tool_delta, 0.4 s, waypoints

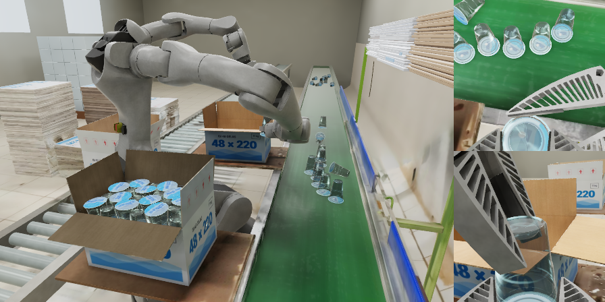R 176 369 1292, -17 27 95, 99 6 16, 52. L 169 318 1295, 40 92 -4, -11 1 -99, 38. Camera 646, 0 34 94, 100 0 0

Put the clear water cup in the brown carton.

R502502499500500500518 L502500501500501501487
